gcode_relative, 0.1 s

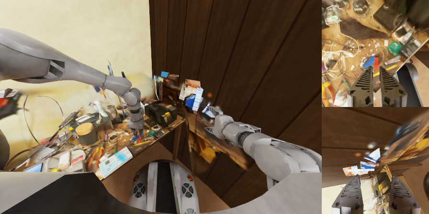R 187 -253 257, 94 0 -35, -35 1 -94, 119. L 235 187 51, 7 5 -100, -10 -99 -5, 26. Base. Camera -236 25 573, 87 0 -50, 0 -100 0

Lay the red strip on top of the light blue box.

T2 G91 G1 X1.3 Y-0.6 Z-4.8 A0.0 B0.0 C0.0 S27.3
